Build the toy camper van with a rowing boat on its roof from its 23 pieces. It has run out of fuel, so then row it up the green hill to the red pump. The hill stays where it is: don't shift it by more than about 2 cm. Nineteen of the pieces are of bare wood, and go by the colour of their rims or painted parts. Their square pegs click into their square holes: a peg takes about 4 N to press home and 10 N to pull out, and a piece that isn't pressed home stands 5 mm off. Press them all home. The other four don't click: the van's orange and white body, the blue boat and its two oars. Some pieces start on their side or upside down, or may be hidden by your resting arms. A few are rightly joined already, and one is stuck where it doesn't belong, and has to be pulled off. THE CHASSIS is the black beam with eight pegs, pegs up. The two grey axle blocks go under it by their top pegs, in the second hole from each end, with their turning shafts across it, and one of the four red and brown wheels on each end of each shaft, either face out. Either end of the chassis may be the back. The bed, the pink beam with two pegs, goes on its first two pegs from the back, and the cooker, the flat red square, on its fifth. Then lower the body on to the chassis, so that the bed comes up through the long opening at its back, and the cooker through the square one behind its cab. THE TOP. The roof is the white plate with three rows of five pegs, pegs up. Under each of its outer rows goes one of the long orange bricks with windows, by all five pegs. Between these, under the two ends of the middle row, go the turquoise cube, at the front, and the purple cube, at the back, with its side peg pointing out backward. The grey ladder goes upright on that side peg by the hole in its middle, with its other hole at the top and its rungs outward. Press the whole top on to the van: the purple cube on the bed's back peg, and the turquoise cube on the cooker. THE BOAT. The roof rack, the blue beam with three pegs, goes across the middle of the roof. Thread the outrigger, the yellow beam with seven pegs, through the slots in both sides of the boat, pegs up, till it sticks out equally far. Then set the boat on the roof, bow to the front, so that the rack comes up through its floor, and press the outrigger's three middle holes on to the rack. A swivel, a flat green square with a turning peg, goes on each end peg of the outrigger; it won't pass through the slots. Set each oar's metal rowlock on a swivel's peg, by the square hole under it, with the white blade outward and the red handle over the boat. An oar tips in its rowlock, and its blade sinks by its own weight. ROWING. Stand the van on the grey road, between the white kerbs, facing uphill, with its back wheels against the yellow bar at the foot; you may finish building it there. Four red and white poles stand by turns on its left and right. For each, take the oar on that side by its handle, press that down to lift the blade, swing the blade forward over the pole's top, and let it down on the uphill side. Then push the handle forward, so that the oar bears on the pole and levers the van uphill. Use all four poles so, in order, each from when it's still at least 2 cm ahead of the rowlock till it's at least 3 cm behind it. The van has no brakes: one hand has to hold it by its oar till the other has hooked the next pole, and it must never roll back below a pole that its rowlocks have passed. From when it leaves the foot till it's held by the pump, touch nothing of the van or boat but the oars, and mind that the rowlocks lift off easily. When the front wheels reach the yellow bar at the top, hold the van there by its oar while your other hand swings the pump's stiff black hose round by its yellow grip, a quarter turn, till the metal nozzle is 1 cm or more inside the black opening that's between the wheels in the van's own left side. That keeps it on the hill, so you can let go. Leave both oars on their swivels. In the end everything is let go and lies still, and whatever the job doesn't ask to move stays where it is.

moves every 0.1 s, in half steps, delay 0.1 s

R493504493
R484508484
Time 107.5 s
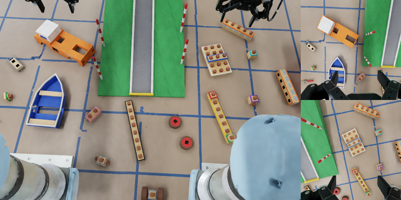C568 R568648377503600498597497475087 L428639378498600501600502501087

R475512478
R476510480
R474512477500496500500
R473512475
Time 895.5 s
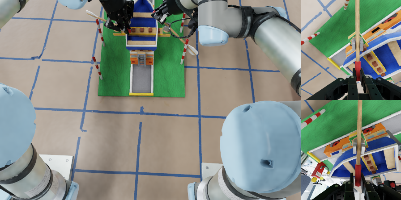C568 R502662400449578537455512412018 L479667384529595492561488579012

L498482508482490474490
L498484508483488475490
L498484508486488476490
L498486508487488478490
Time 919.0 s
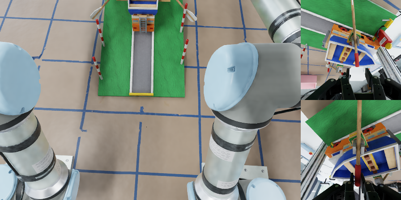C568 R504656440450578539452512413017 L472642433554577533463486592039

L501504502
L501504502
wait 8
L490492502
L479486505
L477486506
L470492513501502497461
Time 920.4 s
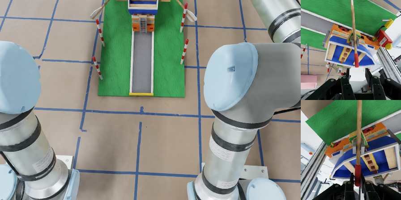C568 R503656441450578539452512413017 L471642434554577533463487592039

L470498521501502497461
L469506526499504496461
L467514530499504496490
L467518533498504494469
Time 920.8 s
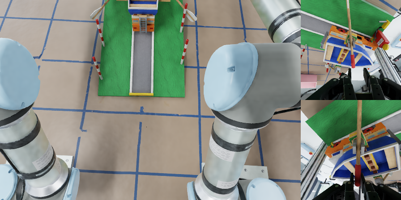C568 R503656441450578539452512413017 L468641436555577532464487592023

L472514527499502496485
L474518525499502496500
L477520526501502494500
L476524529501504494500
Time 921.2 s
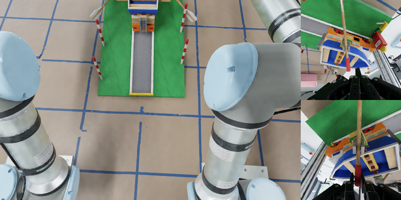C568 R503656441450578539452512413017 L465643439557576531465489593000

L476526532501504494500
L474526533501504494500
L475526534499504496500
L474528533499504496500
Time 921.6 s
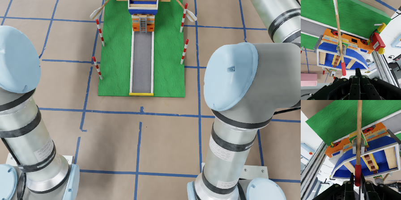C568 R503656441450578539452512413017 L462647443560574530466489593000

L477524530
L477526530499504496500
L477526530499504496500
L477528530500504493500
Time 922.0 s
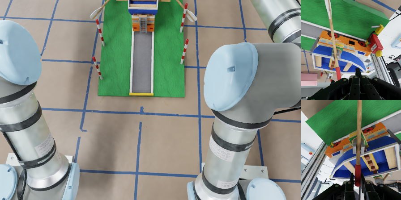C568 R503656441450578539452512413017 L460649446561573529467490594000

L478530532500504493500
L478530532500504493500
L477532533498504494500
L477532533499504496500
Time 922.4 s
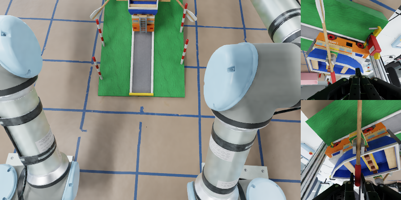C568 R503656441450578539452512413017 L457653450564572528469491595000

L480530531
L480530531499502496500
L480530531499502496500
L480530531498504494500
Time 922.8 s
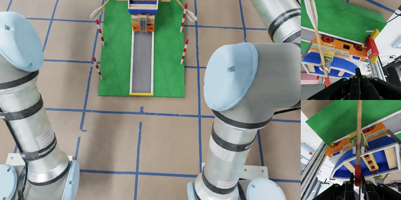C568 R503656441450578539452512413017 L455657454566571527470492595000

L481532533500504493500
L481532533500504493500
L481534533500504493500
L480534534498504494500
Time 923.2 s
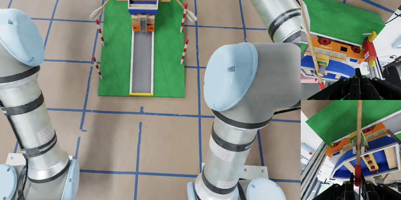C568 R503656441450578539452512413017 L453660457568569525471493595000

L480532531499504496500
L482532530
L482532530499504496500
L483532531499504496500
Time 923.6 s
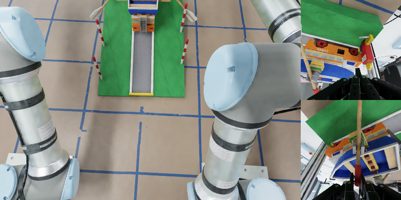C568 R503656441450578539452512413017 L451664461570567524472494596000

L483534531498504494500
L484534533498504494500
L484536533498504494500
L484536533498504494500
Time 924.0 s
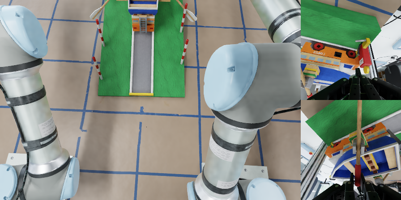C568 R503656441450578539452512413017 L449668465572566522474496596000

L485532530499504496500
L485534530499502496500
L486534529499502496500
L487536531499502496500
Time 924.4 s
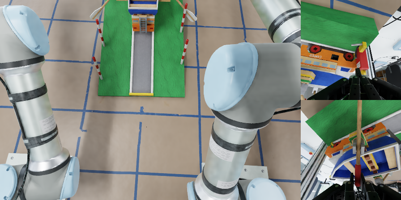C568 R503656441450578539452512413017 L448672469574564521475497597000

L487536531499504496500
L488536532499504496500
L488536532498504494500
L488536532498504494500
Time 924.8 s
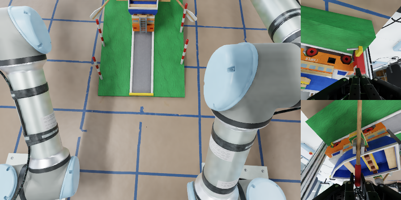C568 R503656441450578539452512413017 L447676472575563520477497597000

L488534528499504496500
L491532526499502496500
L493532525
L496530522499502496500
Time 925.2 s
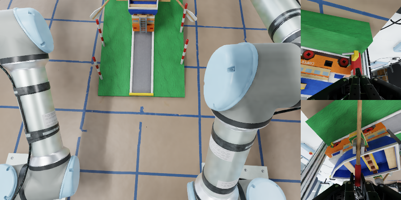C568 R503656441450578539452512413017 L446680476577562518478498598000

L498528521
L498526518
L498524518501502497500
L499520516
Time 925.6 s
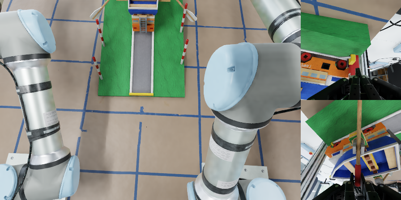C568 R503656441450578539452512413017 L446684478578560517479499598000

L497518514
L497518514501502497500
L498516511
L498514511
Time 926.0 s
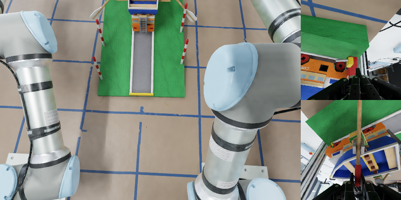C568 R503656441450578539452512413017 L446686480578560517479499598000

L497512507
L497510507
L499510506
L501508504
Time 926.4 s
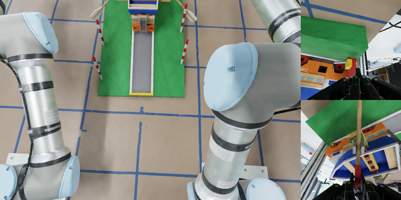C568 R503656441450578539452512413017 L446687481579559517480499598000

L502508506
L503508505
L503508505
L505506504
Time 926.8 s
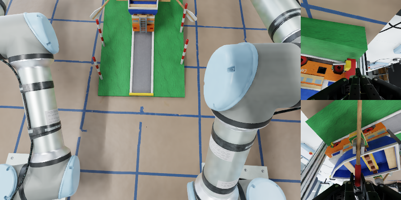C568 R503656441450578539452512413017 L446688481579559517480499598000

L505506504
L505506504
L505506504499500498500
L505508504
